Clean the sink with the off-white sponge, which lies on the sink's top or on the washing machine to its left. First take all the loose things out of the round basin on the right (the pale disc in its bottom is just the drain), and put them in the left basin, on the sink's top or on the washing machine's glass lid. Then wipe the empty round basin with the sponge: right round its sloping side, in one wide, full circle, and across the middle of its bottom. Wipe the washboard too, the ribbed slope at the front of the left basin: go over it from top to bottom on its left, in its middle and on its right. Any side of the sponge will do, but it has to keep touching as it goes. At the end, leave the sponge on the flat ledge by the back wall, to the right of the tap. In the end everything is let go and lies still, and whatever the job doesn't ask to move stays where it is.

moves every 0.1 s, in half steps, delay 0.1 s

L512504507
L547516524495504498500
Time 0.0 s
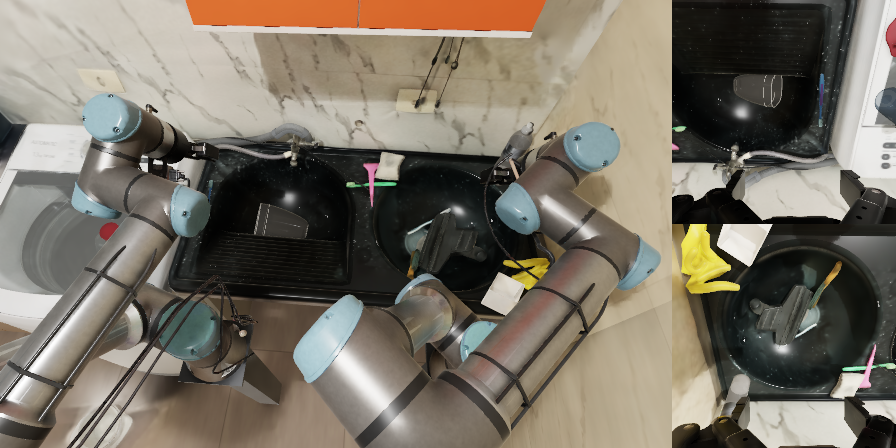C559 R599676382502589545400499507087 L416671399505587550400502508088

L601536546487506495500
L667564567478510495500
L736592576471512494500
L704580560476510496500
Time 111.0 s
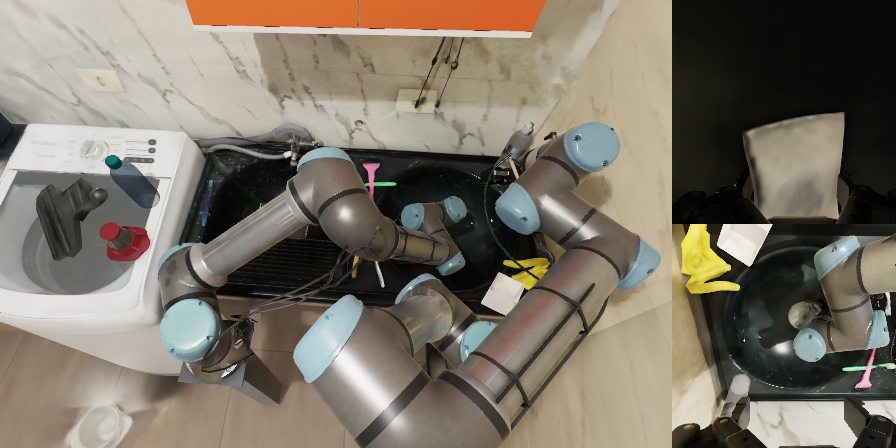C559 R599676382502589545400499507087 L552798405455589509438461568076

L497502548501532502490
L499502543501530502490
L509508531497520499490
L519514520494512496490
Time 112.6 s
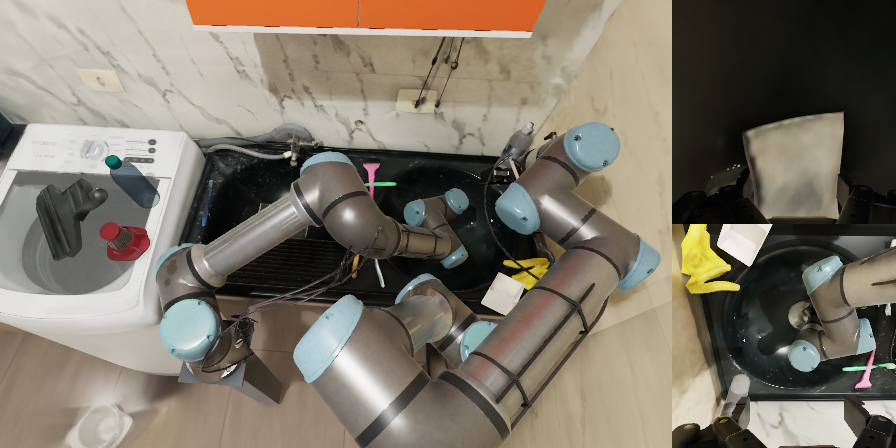C559 R599676382502589545400499507087 L565804410467594505445476580076

L544520494492498479490
L544518494490498480490
L544516494489498483490
L546516493489498483490
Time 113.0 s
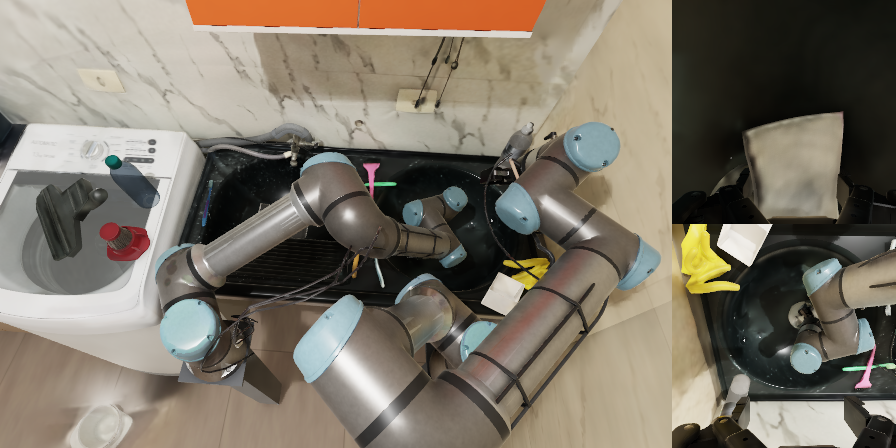C559 R599676382502589545400499507087 L571806409476597502442484580076

L546516493488498484490
L546516493488500484490
L546516493488500484490
L543516492488500486490
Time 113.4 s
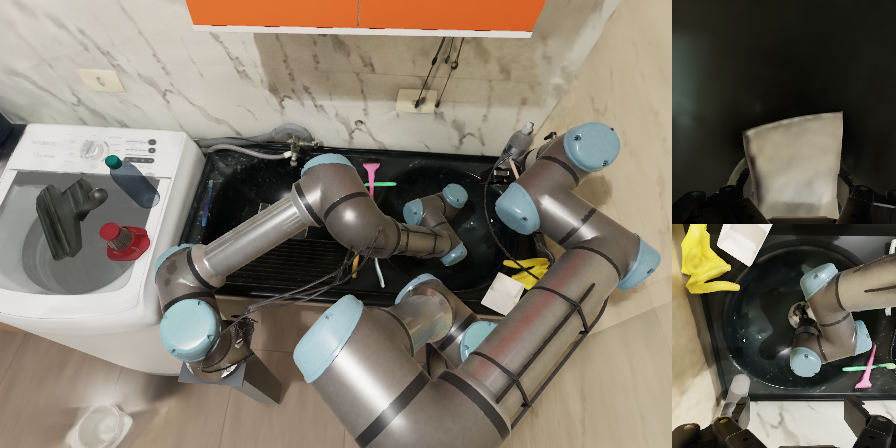C559 R599676382502589545400499507087 L577807408483598497441492580076

L544514494492500488490
L544514494496500491490
L544512494498500492490
L546510493501500493490
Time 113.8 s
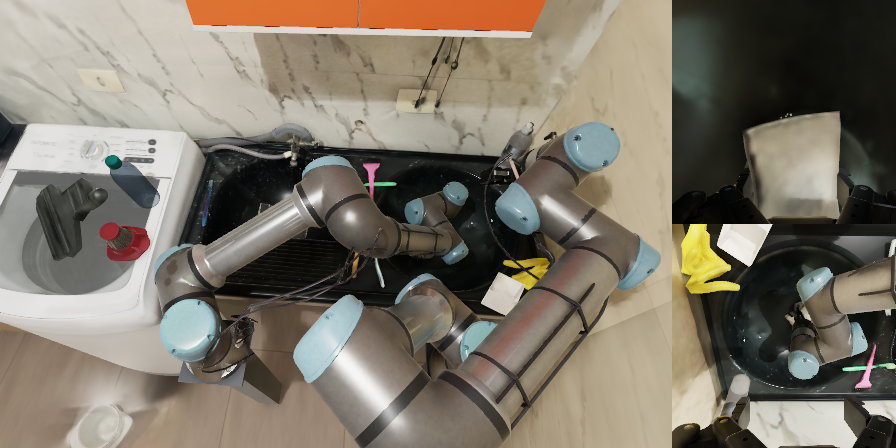C559 R599676382502589545400499507087 L582808407488599493441498581076

L547510490502500495490
L547510490502500495490
L547510490
L547510492502500495490
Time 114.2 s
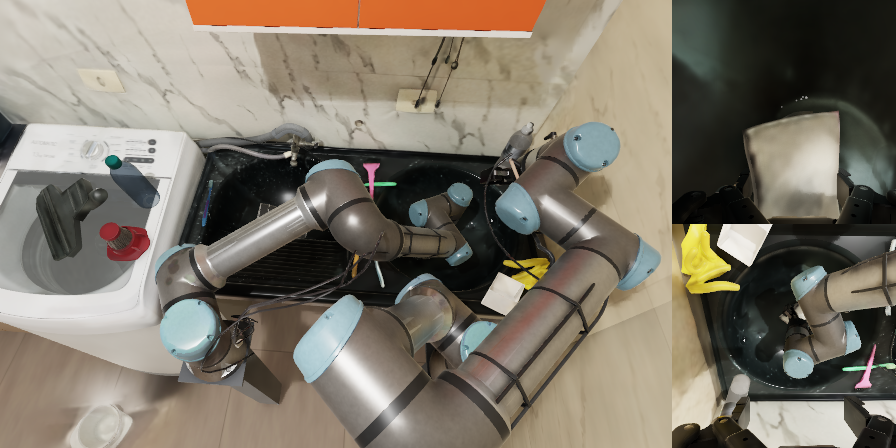C559 R599676382502589545400499507087 L588808407491599494441500581076

L537510493
L537506493502500495490
L537504493501500493490
L540502491500500491490
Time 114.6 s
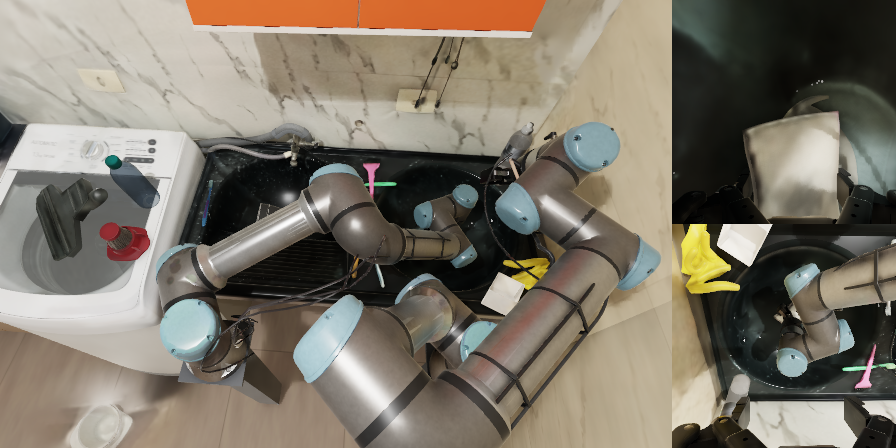C559 R599676382502589545400499507087 L594808406494600495441500581076

L543500492499500489490
L545500491498500487490
L546500493498500487490
L547500492498500487490
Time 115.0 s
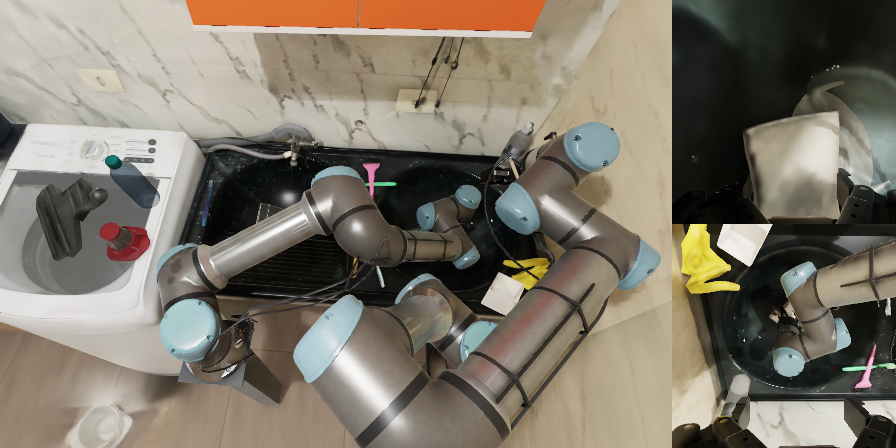C559 R599676382502589545400499507087 L599808405498600495441503581076

L547498492498500487490
L538500495497500490490
L537498493492500488490
L537498493489500487490
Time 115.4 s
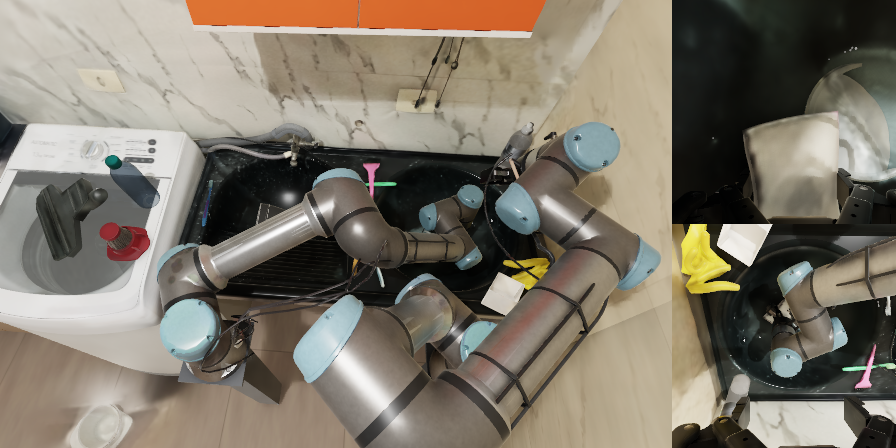C559 R599676382502589545400499507087 L605807404503600494441507581076

L539498492487502487490
L538498495484502486490
L535498494484502486490
L533498495485502487490
